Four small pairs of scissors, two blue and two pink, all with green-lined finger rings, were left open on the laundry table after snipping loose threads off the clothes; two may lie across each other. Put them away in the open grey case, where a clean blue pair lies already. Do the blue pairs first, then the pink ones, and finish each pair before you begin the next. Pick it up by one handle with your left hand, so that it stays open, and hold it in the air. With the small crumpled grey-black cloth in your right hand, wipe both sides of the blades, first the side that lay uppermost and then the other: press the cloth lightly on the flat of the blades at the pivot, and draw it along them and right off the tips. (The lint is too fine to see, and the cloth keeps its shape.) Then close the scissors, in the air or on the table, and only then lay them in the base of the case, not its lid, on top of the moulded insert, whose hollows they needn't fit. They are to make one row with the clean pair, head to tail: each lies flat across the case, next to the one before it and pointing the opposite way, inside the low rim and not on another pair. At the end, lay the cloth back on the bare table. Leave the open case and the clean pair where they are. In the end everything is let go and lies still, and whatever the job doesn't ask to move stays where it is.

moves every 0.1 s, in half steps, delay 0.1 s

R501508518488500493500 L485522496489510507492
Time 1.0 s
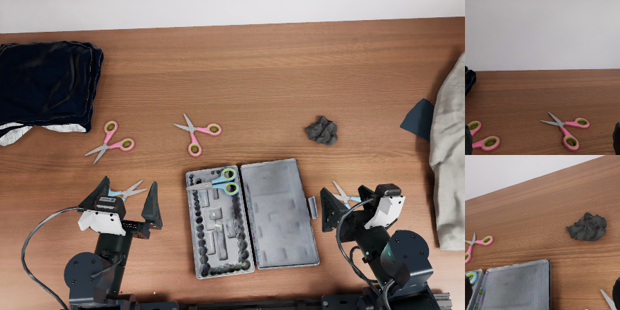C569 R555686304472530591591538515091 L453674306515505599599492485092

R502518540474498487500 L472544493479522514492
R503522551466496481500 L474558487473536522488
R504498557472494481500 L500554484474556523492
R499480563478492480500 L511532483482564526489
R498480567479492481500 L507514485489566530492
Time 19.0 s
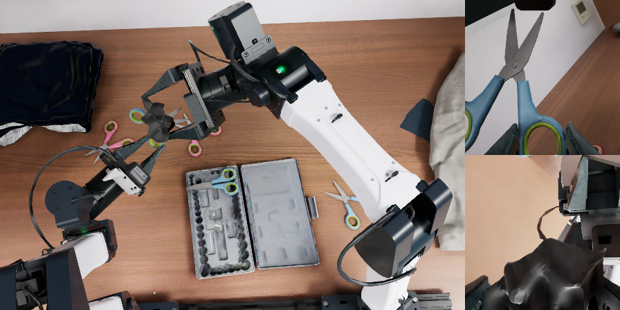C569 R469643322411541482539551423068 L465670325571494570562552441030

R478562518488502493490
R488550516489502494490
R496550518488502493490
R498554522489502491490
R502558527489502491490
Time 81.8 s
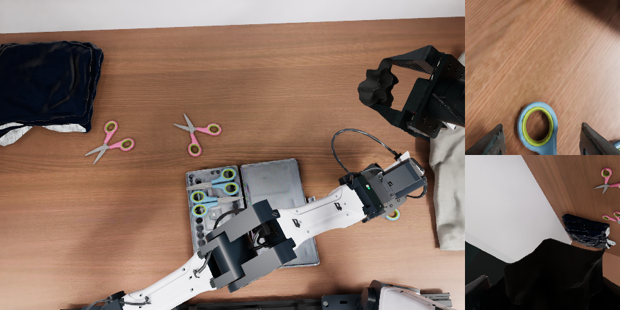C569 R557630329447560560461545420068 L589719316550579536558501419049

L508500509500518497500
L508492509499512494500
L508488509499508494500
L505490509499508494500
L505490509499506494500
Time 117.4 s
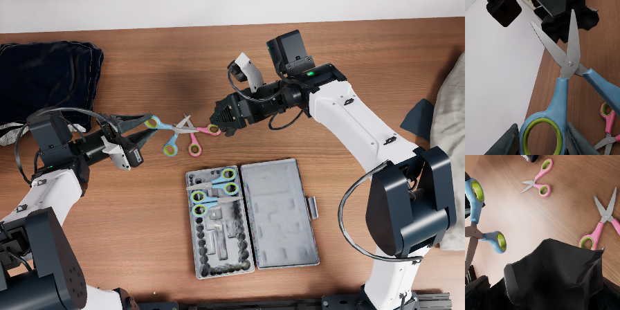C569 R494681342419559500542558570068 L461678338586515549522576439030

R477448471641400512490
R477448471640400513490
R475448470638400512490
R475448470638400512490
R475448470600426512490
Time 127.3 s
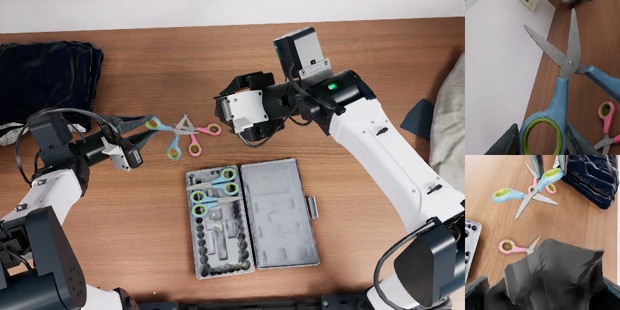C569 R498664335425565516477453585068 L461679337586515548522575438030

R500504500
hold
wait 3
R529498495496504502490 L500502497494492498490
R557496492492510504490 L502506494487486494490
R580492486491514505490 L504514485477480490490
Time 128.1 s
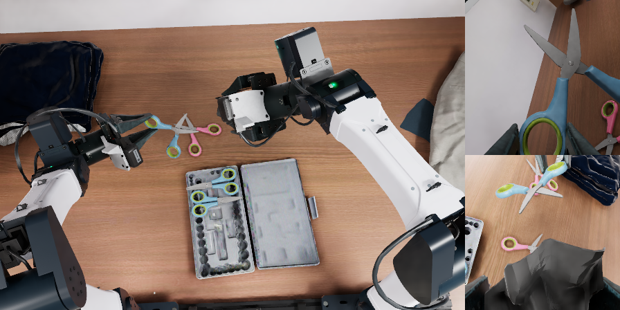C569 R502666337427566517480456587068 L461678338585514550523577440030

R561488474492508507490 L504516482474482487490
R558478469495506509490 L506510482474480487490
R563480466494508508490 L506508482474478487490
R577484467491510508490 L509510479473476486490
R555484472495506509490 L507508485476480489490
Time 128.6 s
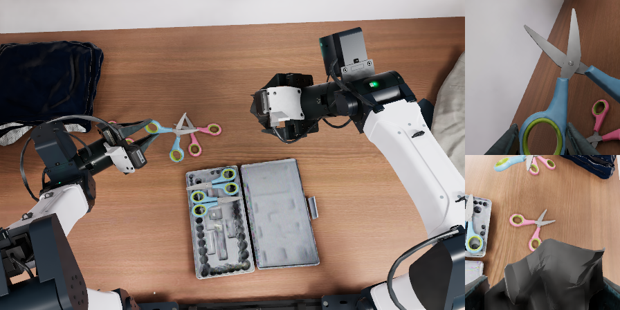C569 R518664335428566520491462592068 L461681336580516558535567434030

R554486474497506510490 L507510485476480489490
R560488469493506509490 L505510484477478487490
R574488467491510508490 L506510479477474487490
R552484472498506509490 L505508484480478490490
R549484473501504508490 L502508484480478490490
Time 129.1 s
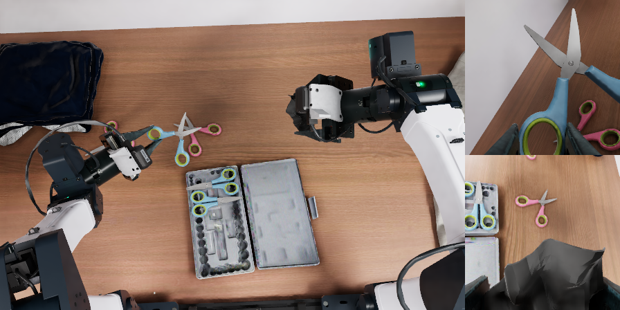C569 R533663334428565524502468595068 L462683333574519564547554430030

R558486469495506509490 L502508484480476490490
R571486472494510508490 L503510480479472488490
R549484480501506508490 L502506484483478492490
R548478484505504507490 L500508484483476492490
R556474481502506507490 L498512483480474490490
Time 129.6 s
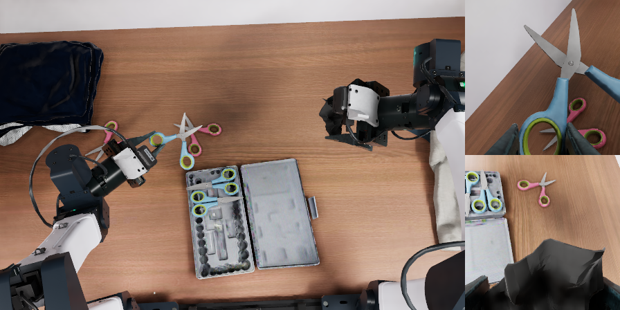C569 R546663331429565525511476596068 L463684331568522570556545431030

R571472485502510507490 L500518477477472487490
R551474494508504506490 L499516482480476490490
R520484500475528519490 L497520478479470488490
R499492502438554533490 L498522473473462486490
R493492499408580545490 L495524468470456484490
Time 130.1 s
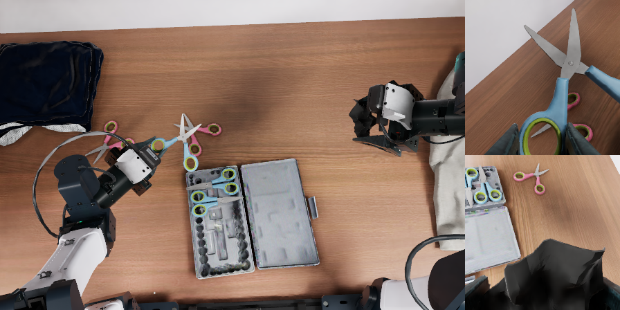C569 R558660329429565528527488596068 L464687327559528576569532435030

R493492499392594550490 L490524471470450484490
R493492499384602554490 L484526472471448482490
R493492499380606555490 L481528470471446482490
R494492498377606556490 L478528470472442483490
R492492497377606556490 L475528470474442485490
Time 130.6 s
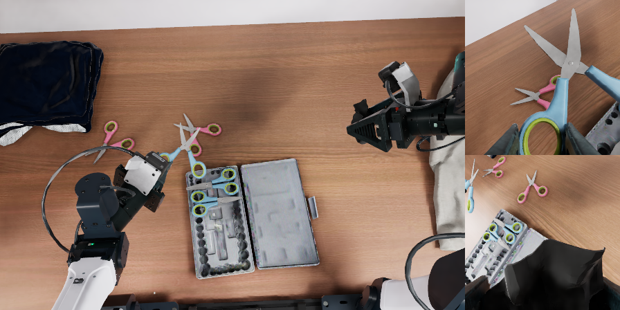C569 R557660328428564528568555548068 L466690321542540581585514449030

R494492498377608556490 L470528471476438486490
R494492501377608556490 L467528471476438486490
R496492499377608556490 L465526470480436487490
R496494499378606554490 L462524470481434488490
R496494499378606554490 L460518471484432488490
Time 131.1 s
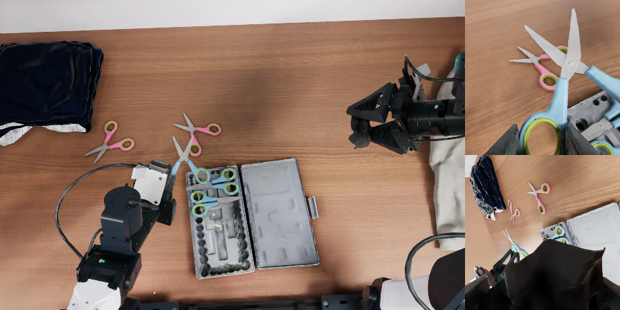C569 R557660328428564528547574452068 L466696313522554581596500473030

R496494499377606553490 L458514472489430489490
R494494498411578539490 L459500478494430488490
R494494501446548526490 L462490483497430488490
R494494501473524515490 L464484484503428487490
R496494499488512509490 L465486483504428488490
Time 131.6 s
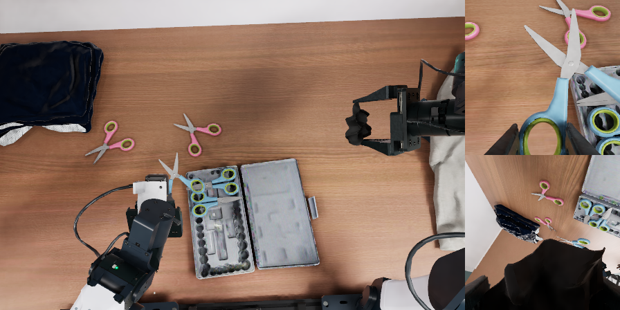C569 R557660328428563527504544410068 L463702305500567574600497503030

R496494499495506506490 L465492480504428488490
R496494499496504505490 L465490483508428486490
R496494499 L472492491513428487490
R496496499 L477496494514430486490
R497496500 L482500506516432487490
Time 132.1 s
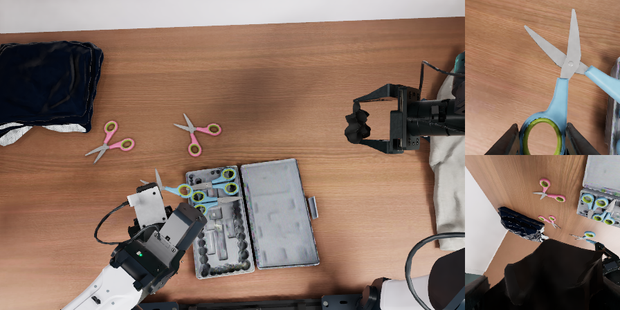C569 R557660328427563528499539408068 L459707298472575560590499543030

L484506513518434486490
L486510517517436488490
L488514516516436490490
L488516519517438491490
L487518520517438491490
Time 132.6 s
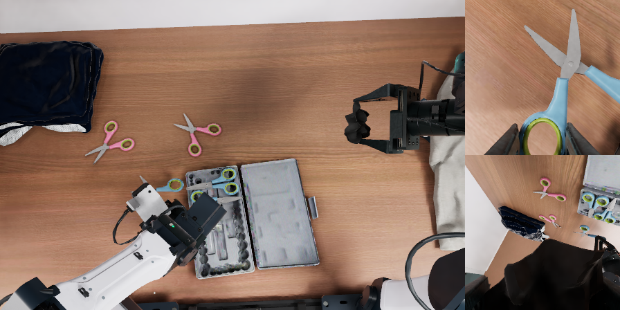C569 R557660328427562528498539408068 L459712299457578546569495573030

L484520520517438491490
L485524519517438491490
L484526508511456499490
L482526496503472505490
L480522490498486509490
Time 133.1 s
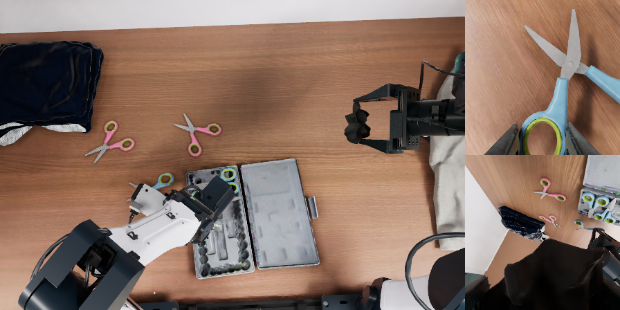C569 R557660328427562528498539408068 L457719300446578532544493590030

L484512495501490508490
L482508496501494508490
L484506498501496508490
L484508495498496509490
L484508495498496509490
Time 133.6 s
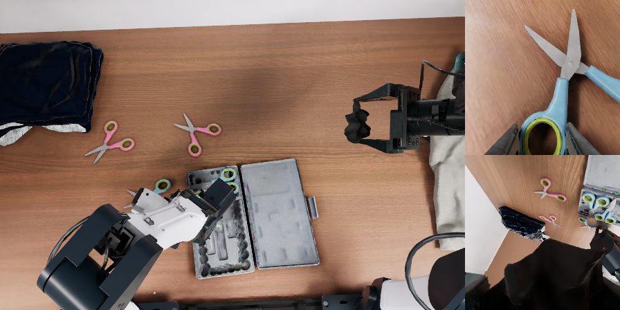C569 R557660328427562528498539408068 L456722298442577528542499591030

L484504498501496508490
L484504498501496506490
L484508495499498507490
L485506493498498506490
L485506493498498506490
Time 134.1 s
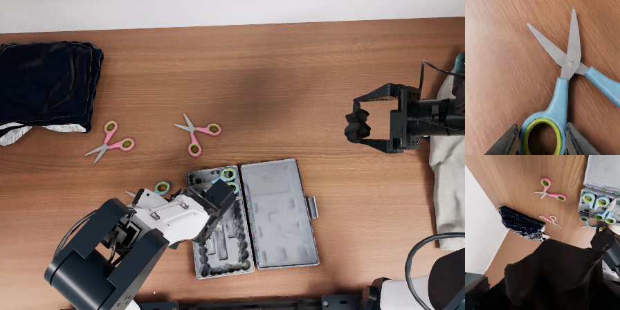C569 R557660328427562528498539408068 L455723298440575527542501591030

L488506493
L488506493
L488506493
L489506491
L491506493
L492506491
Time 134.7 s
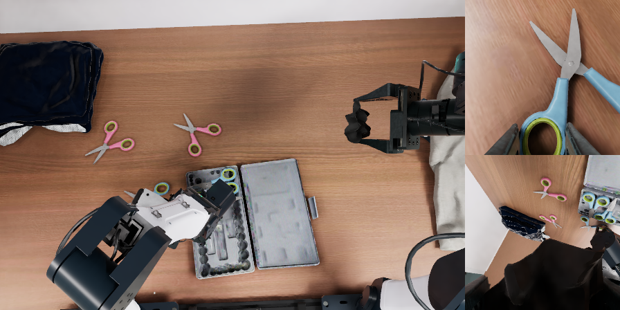C569 R557659328427562528499539408068 L454723299439575527541501591030

L492504491
L493504492
L493504492
L493504492
L496504492
L496504492497500500514
L496504492497500500513
L496504492497500500511
hold
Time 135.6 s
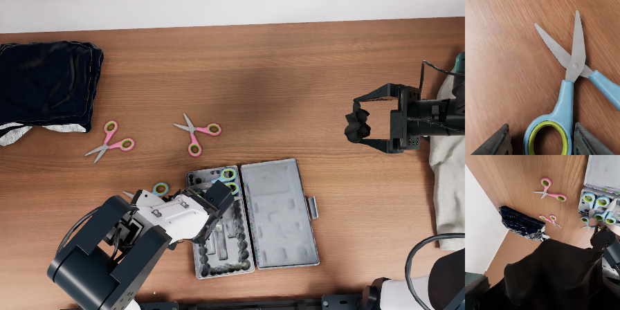C569 R557659328427562528499539408068 L453723298438574526541501591041

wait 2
L508490506505500494500
L512476514511500489500
L521456525523500480500
L530436536533500475500
L516442541519502469506
L497458539500502464506
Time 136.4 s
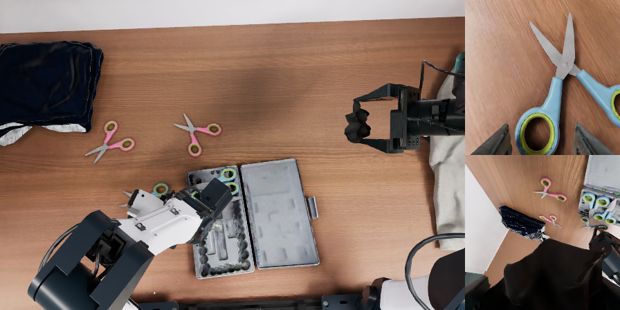C569 R557659328427562528499540408068 L455718300447579531538490592044

L485472532483506464508
L490478533477514461506
L497476536478518457509
L501470544480518454506
L500466546480518454508
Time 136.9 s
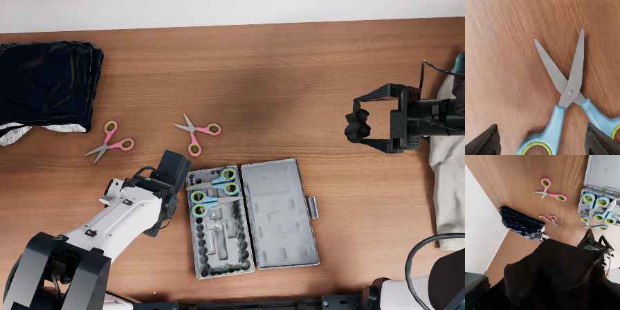C569 R557659328427562528499540408068 L448719302468594511533500594058

L498466547482518455506
L506474541491518470500
L512478533492562484500
L515476527494604495500
L508476529492634501500
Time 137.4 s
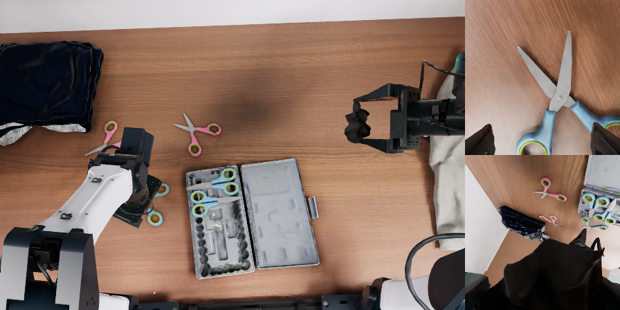C569 R557659328427562528499540408068 L448718304488599501553506585063

L502474530491648505500
L499474530491656508500
L499474530491660508500
L498474529491662508500
L499474530491664508500
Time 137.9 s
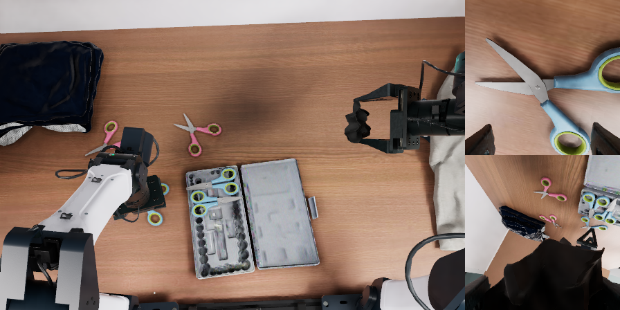C569 R557659328427562528499540408068 L448718304489599501599511507063

L498474529491664508500
L498474529491664508500
L498474529491664508500
L496474530491664508500
L496474530491664508500
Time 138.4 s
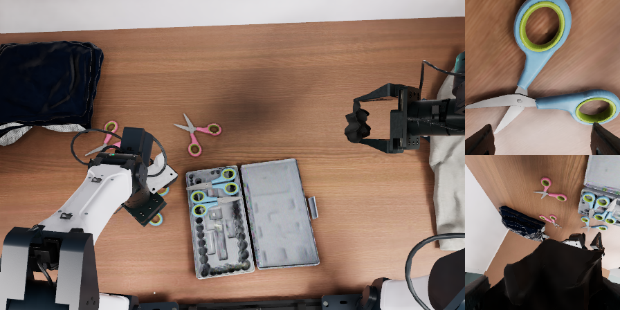C569 R557659328427562528499540408068 L448718304490599500559507420063

L496474530493664509500
L498480532501618493500
L498484534506574477500
L503488535510538462500
L513492536510524455500
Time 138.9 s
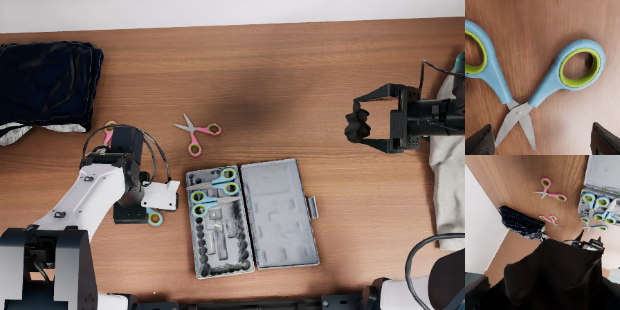C569 R557659328427562528499540408068 L446719303499600498500498400063

L517492539514518450500
L519490540514514450500
L518488545515512448500
L518486548518512448500
L517482544519510464500
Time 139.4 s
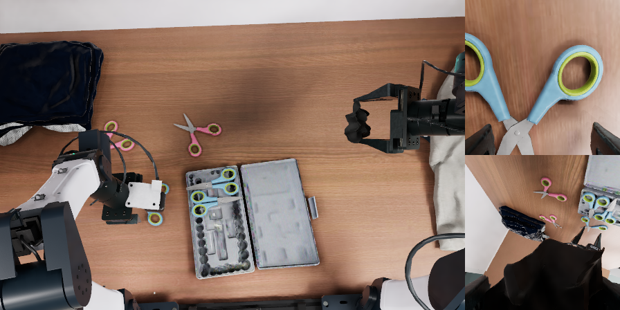C569 R557659328427562528499540408068 L447722304531595497496498400063

L513476541519510479500
L509472540517508491500
L503474538515504497500
L498478534514502498500
L497478533513502500500
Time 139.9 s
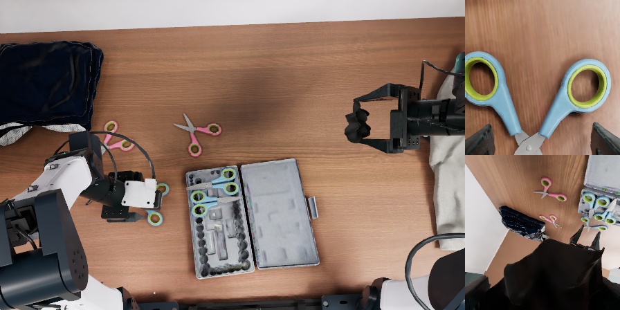C569 R557659328427562528499540408068 L449722306539592499493502400063

L497482526510502500500
L499488517507500501500
L499492507
L499494504
L499494504
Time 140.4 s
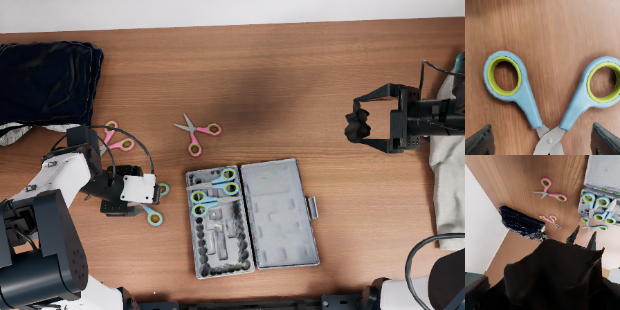C569 R557659328427562528499540408068 L449720309540592502493506400063

L499494504
L499494504
L500496503
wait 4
L506502499497508500500
L510506500494516501500
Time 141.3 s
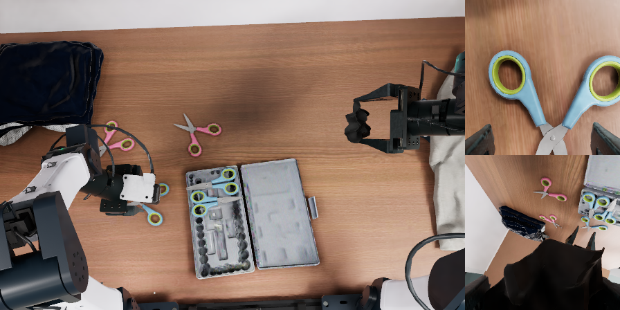C569 R557659328427562528499540408068 L448719310539592503492507401063

L508514496493514499500
L510526487488512499500
L507532478486508499500
L507530478486508499500
L506530479486506499500
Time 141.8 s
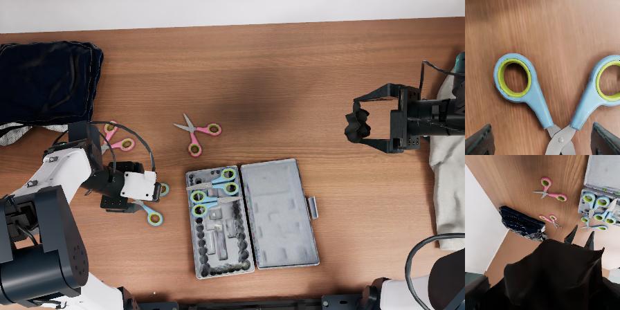C569 R557659328427562528499540408068 L449720311540592501489506401063

L507532478484506498500
L507532478484506498500
L506526479487506500500
L505520484490506500500
L505516484490506500500
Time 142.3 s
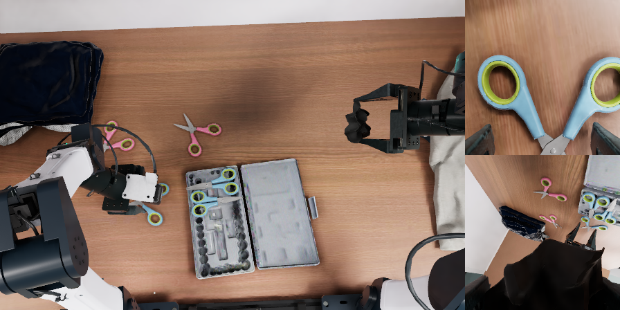C569 R557659328427562528499540408068 L449722309541591497488502401063

L504516485490506500500
L504516485492506501500
L504518485492506501500
L503514487493504499500
L500510487
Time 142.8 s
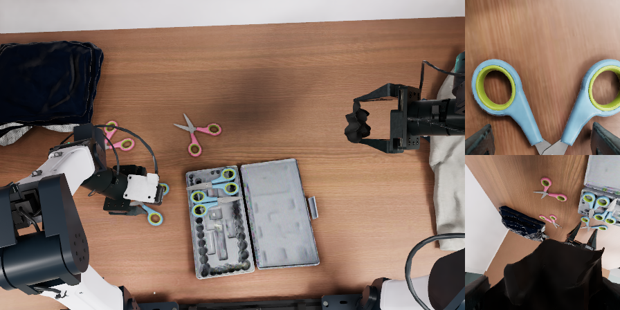C569 R557659328427562528499540408068 L450723309541591495487500401063

L499506492
L499506492
L499506492
L499506492
L499506492496500502493
L499504492496500502493
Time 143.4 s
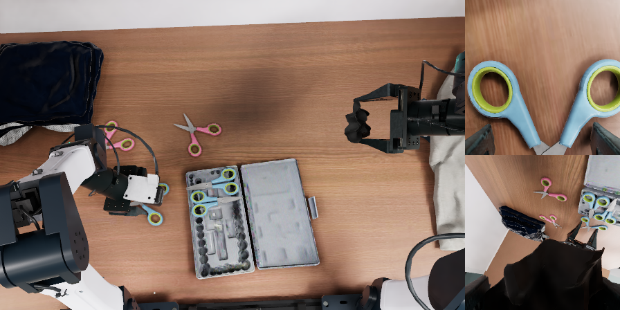C569 R557659328427562528499540408068 L450724309541591494486500401060

L499504492496500502488
L498504493496500502492
L498504493499500502489
L499502494499498502492
L499502494499498502488
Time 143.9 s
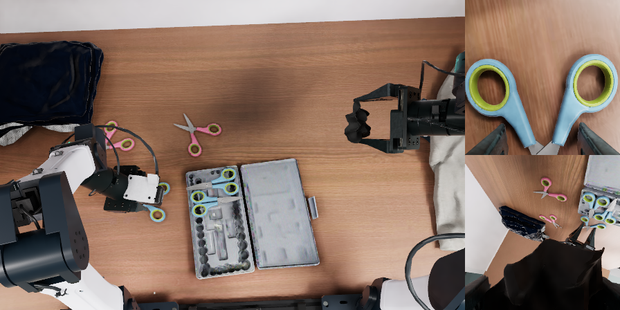C569 R557659328427562528499540408068 L450724309542591494486500401042

L499502494499498502491
L499502494499500502488
L499500494499500502492
L499500494499500502470
L499500494499500502473
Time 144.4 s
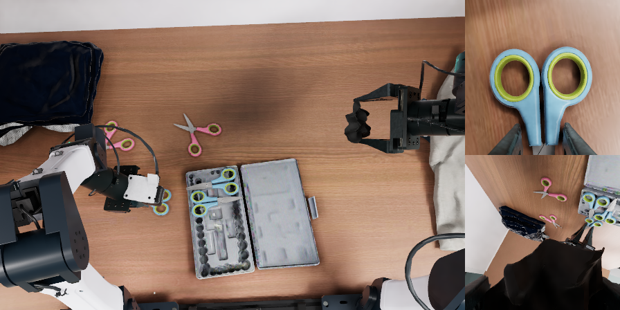C569 R557659328427562528499540408068 L450724309542591494486500401026

L498500496499500502476
L498500496499500502476
L498500496499500502476
L497474510512500504490
L494448523523500506490
L508422529531498506490
L526402538534494502490
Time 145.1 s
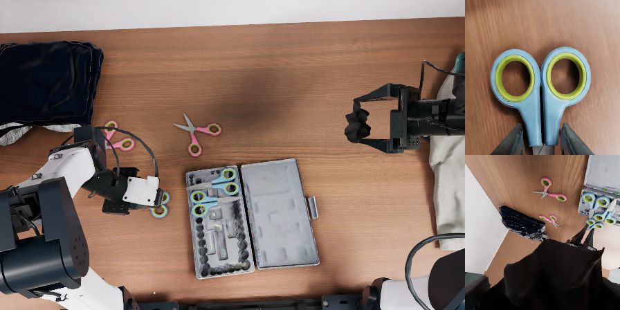C569 R557659328427562528499540408068 L449722308538592495485501401025

L562400521527488495490
L590408502516482490490
L599430491507480488490
L596448489504476485490
L591460488502474484490
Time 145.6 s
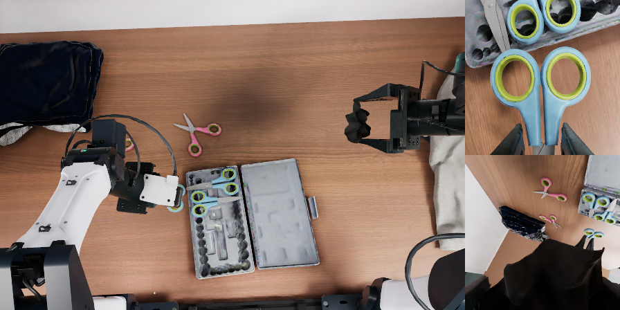C569 R557659328427562528499540408068 L464708305536593505488510401025

L565464498504478485490
L566468506505478484490
L577474505505478484490
L589476497504480485490
L584480497502478484490
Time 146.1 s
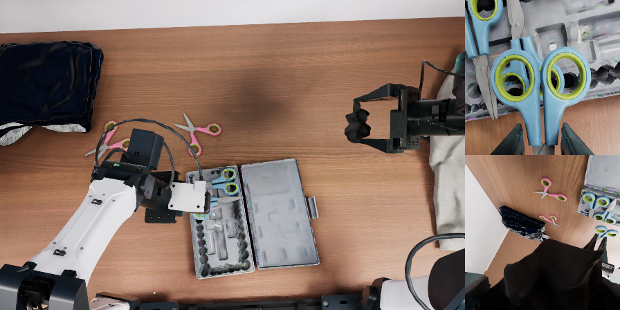C569 R557659328427562528499540408068 L476708301537593505495507400025

L573484501502476484490
L562486503502478484490
L552484505502480484490
L541486507504484485490
L532490508504486485490
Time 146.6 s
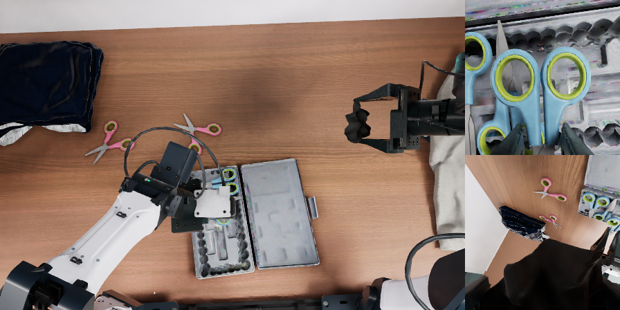C569 R557659328427562528499540408068 L487710298538592507505505400025

L527490508504488485490
L528488509504490485490
L528488509504492485490
L528490509504494485490
L527492508504494485490
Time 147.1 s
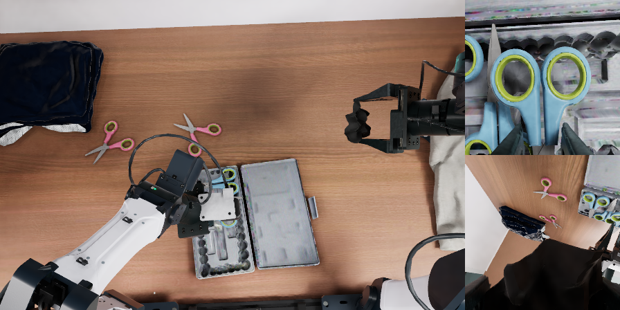C569 R557659328427562528499540408068 L489713297539592509512504401025

L525488510506496487490
L523484510504498488490
L520482513504500488490
L522480515504500488490
L522480515504500488490
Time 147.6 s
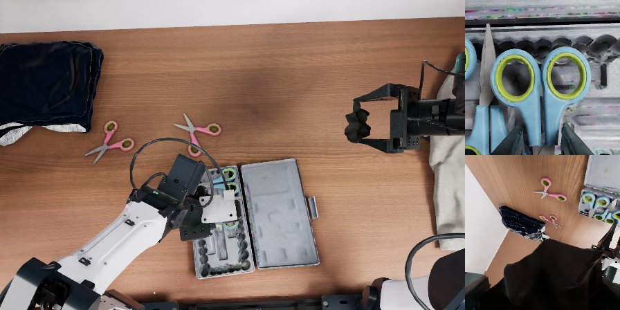C569 R557659328427562528499540408068 L490715296540591509514504401025

L522478515507500488490
L520480513504502488490
L517482508503502490490
L514484508503502492490
L511484509505502494490
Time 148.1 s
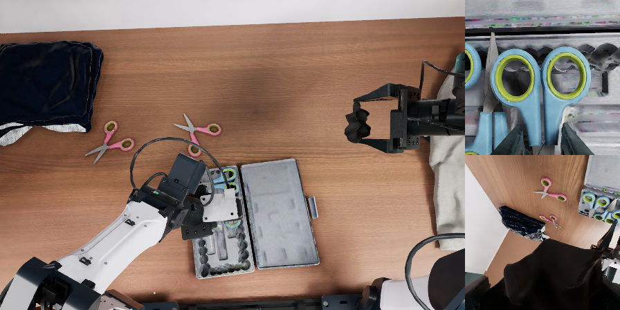C569 R557659328427562528499540408068 L491714297542590510514504401025

L508486509504500495490
L505486509
L505488509
L502492507
hold
